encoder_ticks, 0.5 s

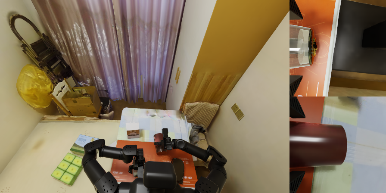R joints -58 -48 73 -115 -127 26 -67, 437 -76 73, 35 19 -92, 16 -98 -14, 108. L joints -78 53 -100 -144 -13 11 -86, 174 113 87, -17 0 -99, -13 99 2, 108. Camera -58 56 1237, 70 4 -72, 6 -100 0
1391,1507,2881,735,602,2346,1289,108,1161,2651,906,415,1899,2173,1067,108

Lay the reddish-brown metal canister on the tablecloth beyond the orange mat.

1406,1542,2903,799,650,2348,1332,108,1161,2651,905,415,1898,2173,1067,108
